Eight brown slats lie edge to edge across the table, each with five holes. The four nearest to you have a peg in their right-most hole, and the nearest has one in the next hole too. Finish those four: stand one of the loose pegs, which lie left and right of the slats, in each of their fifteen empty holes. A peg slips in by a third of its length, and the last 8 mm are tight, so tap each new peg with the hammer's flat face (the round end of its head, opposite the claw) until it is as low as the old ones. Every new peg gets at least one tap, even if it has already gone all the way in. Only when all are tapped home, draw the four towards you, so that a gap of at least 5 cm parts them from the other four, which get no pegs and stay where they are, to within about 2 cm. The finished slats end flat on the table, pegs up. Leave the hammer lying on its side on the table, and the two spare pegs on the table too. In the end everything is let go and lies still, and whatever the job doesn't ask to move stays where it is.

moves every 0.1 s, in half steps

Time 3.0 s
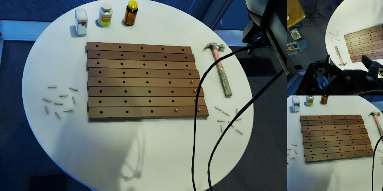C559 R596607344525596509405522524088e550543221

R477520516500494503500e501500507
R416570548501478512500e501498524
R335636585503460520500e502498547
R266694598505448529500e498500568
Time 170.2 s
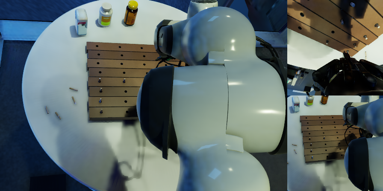C559 R587695363527589463578503562004e540574289

R444486529472472468496
R447492529476474470496
R467492529485482478496
R474496528489486483496
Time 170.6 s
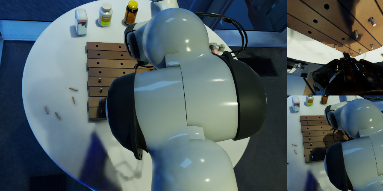C559 R578697364543578455570502572004e531581293

R483496526492488486496
R484496525494490487496
R486490524498494491496
R485490522499494493496
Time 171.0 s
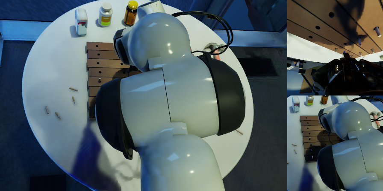C559 R576701364550573454567502575004e528587295

R485488522499494493496
R486488521501494494496
R485488522499496496496
R486490521
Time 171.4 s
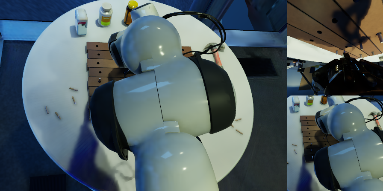C559 R574703364553571453565502576004e526589296

R489492521
R492490522
R490488520
R490482520
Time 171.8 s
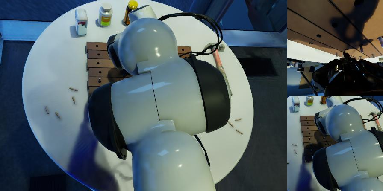C559 R575705364554569453565502576004e525591296

R489480521
R490478520
R490478520
R490478520
R490478520
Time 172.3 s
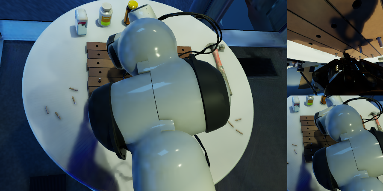C559 R574704365554570453564501577004e525592297

R491480515
R495484509
R497490502
R499494498
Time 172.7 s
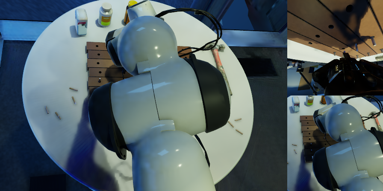C559 R573702367554570454564500577004e525591297

R499496496
R499498496
R498498494
R496500495
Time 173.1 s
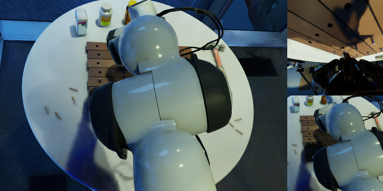C559 R574702367554571454565500576004e526591296

R496502495
R498502494
R496502495
R498502497
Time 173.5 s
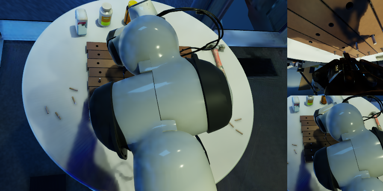C559 R574702367554571454565501576004e526591296

hold
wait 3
R500506500
R500510500
R500512500
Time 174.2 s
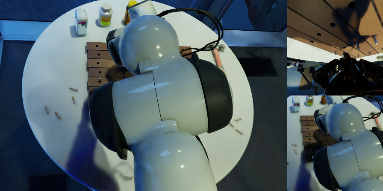C559 R573702366554571454565501576004e526590296

R500512503
R501512504
R502512506
R502514506
R502514509
R502514509
R502516509
R503516510
R503514510
R503514510
R505514509
R505514509
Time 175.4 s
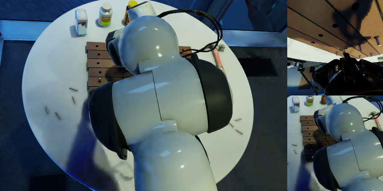C559 R573703366553571453565502576004e526591296

R505514509
R503512508
R502508506
R501504504
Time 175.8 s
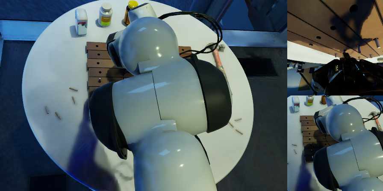C559 R573704366554571454564501576004e526591297

R499502506
R499498506
R499498506
hold
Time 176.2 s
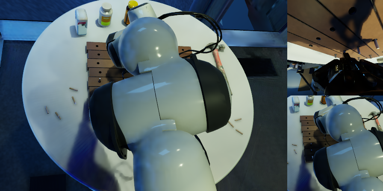C559 R573705367553571454564501576004e526592297

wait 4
R500498497
R500496497
R500498497
R500498497
R500498497
R500498497
R500498497
R500498497
R500498497
hold
hold
hold
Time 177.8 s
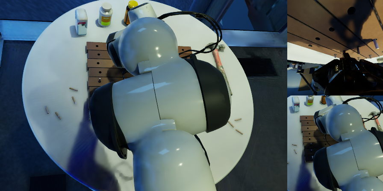C559 R573705366553571454565501576004e526592297

hold
R499500498
R499502498
hold
R499504498
R500504500
R500506500
R500506500
R500508500
R500508500
R501508502
R501508502
R501508502
R501508502
R501508502
R501506502
R501504502
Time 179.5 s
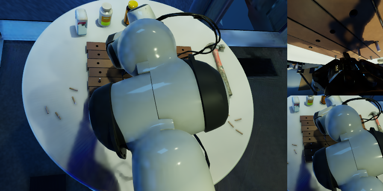C559 R573706366554571454565501576004e526593297

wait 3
R501504502
R501506502
R501504502502498499514
R501504502502498499513
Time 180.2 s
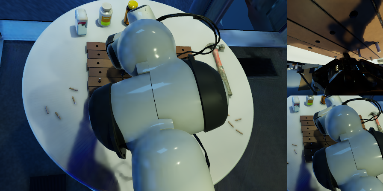C559 R573706366554571454565501576009e526593297

R501502502502498499513
hold
R500480503
R498460501
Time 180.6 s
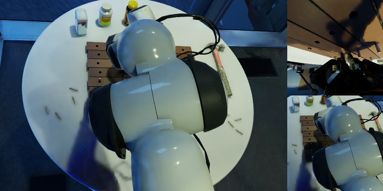C559 R574706367554570454564500577017e525593297

R502438499505498503500
R503422498509498511500
R513424490515496522500
R523436484519494531500
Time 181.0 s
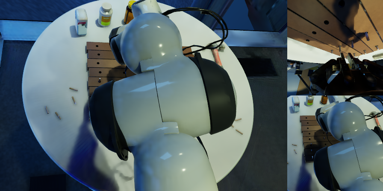C559 R575699369552575459563498577017e527587294

R536456474525492539500
R544472468528492545500
R548482464527492547500
R547486463527492547500
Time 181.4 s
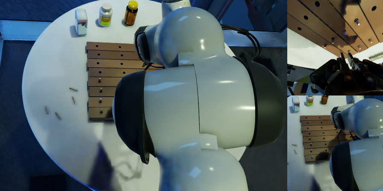C559 R585695369539588472561498579017e535574288

R542488467527492547500
R538490470530490548500
R533490474530490548500
R533488477530490548500
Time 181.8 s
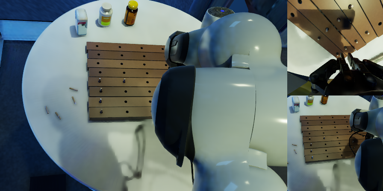C559 R595696367519597486559500580017e546567283

R532486480529490546500
R535484483530488545500
R534484486530488545500
R536484487530488545500
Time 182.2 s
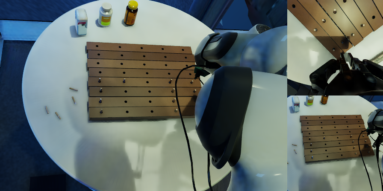C559 R604696365497600501557501582017e558563279

R538484490529488543500
R538484493531488542500
R536486494529488543500
R534486498529488546500
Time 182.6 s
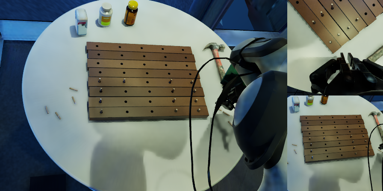C559 R613696362477596515554500584017e570564276

R537492504526488546500
R537504509525488544500
R534516514522488541500
R531526516521488539500
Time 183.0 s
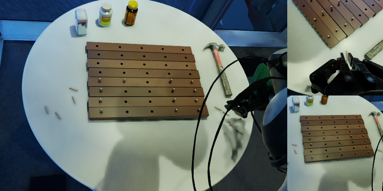C559 R621696360458587525552500586017e581568275

R522530518519488534500
R518530519516490530500
R513528520515490526500
R510524520513492523500
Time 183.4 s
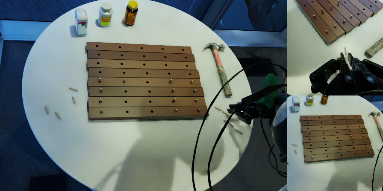C559 R626702360447580530549500587017e591576277

R505514519509494518500
R501510517508494517500
R500506516510494515500
R498504514510494515500
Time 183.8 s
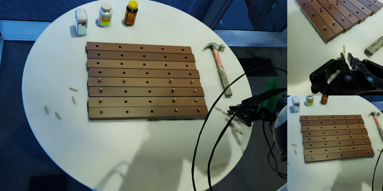C559 R628706361443576531548501588017e595581278

R497500512508494514500
R496500511507496512500
R496500511507496512500
R493500511506496511500
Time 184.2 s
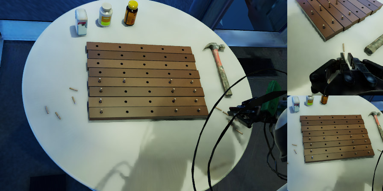C559 R630708361441574532548500588017e598584278

R492498509506496511500
R489496509505496509500
R489492509505496509500
R487488510503496508500
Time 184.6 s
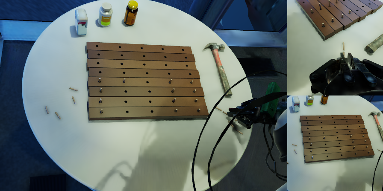C559 R630710361440573532548500588017e599586279

R489486509503496508500
R488486507503496508500
R488486507503496508500
R491490505502498506500
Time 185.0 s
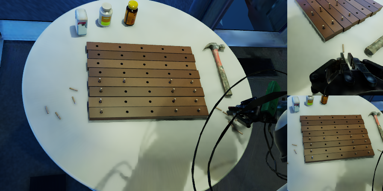C559 R629708362438572532547500588017e599586278

R494494502
hold
hold
hold
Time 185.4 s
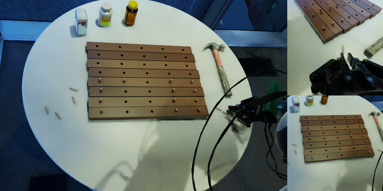C559 R628708362437570533547500588017e599586278

hold
R487504506500498500500
R476506511500496500500
R477506510
R477510510
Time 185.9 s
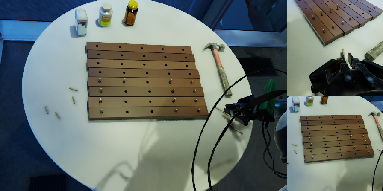C559 R625708364436569532545501589017e599587279

R480512510498496497500
R483514508
R488516507
R492520506
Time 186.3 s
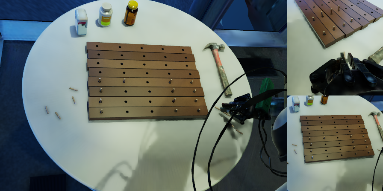C559 R622709365435569531544501590017e599587279

R498520504
R502520503
R505518503
R505516503501500494500
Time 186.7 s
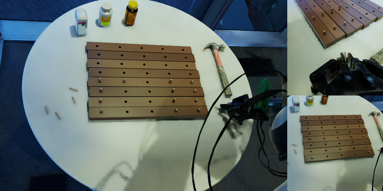C559 R622711365434569530544502590017e599588280

R507516505501500494500
R507514505501502494500
R507514505501502494500
R507512505501502494500
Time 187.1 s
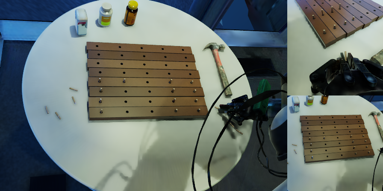C559 R622712365434569530543502590017e599589280

R507512505501502494500
R507510505499502493500
R507508505499502493500
R507508505499502493500
R507508505499502493500
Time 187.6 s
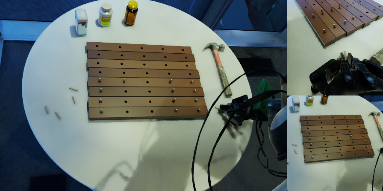C559 R622712365435569531543501590017e599589280

R504508505
R501506502
R499504498
R499504496
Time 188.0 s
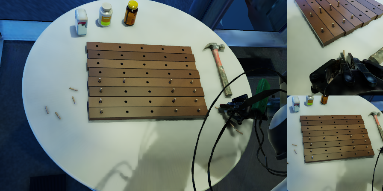C559 R623712366436570531544500590017e599589281

R499504496
R499504496
R499504496
R499504496
R499504496
R499504496
R499504496
R499504496
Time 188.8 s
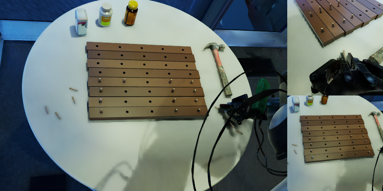C559 R623712366437571531544500590017e598589281

R499504496
R499502496
R499502496498500501483
R499502496498500501483
R499502498500500500484
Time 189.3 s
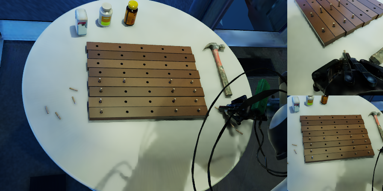C559 R622712365436571531544501590005e598588281

R501502502500500500495
hold
R500502503
R500480503
R500458503
R495426504498498494496
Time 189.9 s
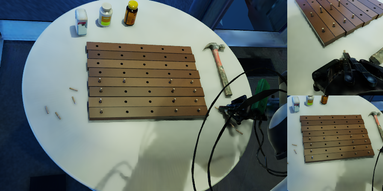C559 R622712365437571531544500590004e597587281

R491398505494498489496
R475388507487496477496
R457390506481496466496
R431412506477494457496
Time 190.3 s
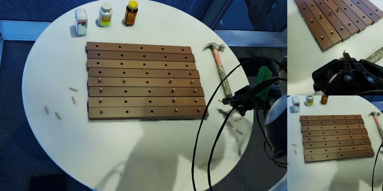C559 R620701368446580526542499591004e589578280

R413434505474494454496
R403454503476494453496
R404466502476496453496
R409470501477496455496
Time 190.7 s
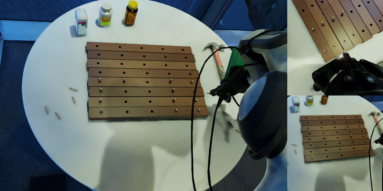C559 R605696372467593514538499592004e572568280

R414472501478496453496
R417472504478496453496
R419472508480498452496
R447474504486500466496
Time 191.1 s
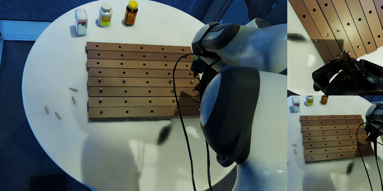C559 R591695374491600503534500594004e558565281

R448476505486500466496
R449476507486500463496
R468478505489500470496
R452480510487500467496
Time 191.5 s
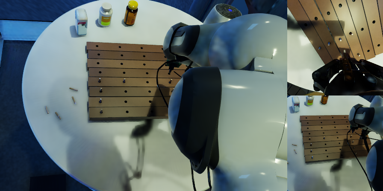C559 R581694376508600498532499595004e548565281

R446484512485500461496
R463486509485500468496
R453488514484500464496
R452488520482500458496
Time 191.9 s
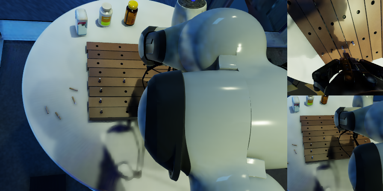C559 R571693377524597494529499596004e539566281

R472488519484502464496
R466490524484502464496
R464490526485502461496
R467492526485502458496
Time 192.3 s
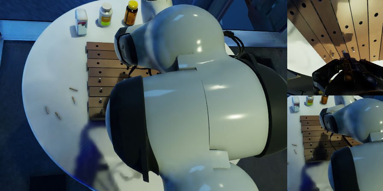C559 R562693378539592489527500596004e530570283

R464494529488502459496
R468498528487502461496
R475500527489504463496
R483502526491504466496
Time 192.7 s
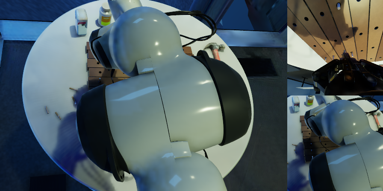C559 R554695380552584486525501597004e522578286

R487506526492504468496
R489508524492504471496
R492506522493504472496
R498500520494504477496
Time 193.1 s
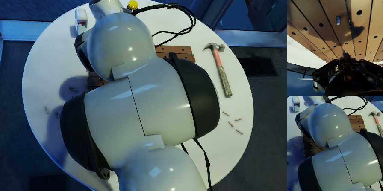C559 R549699382561578484524501597004e516585289

R501498517497504480496
R502496516496504482496
R504494515496504482496
R506492511498506484496
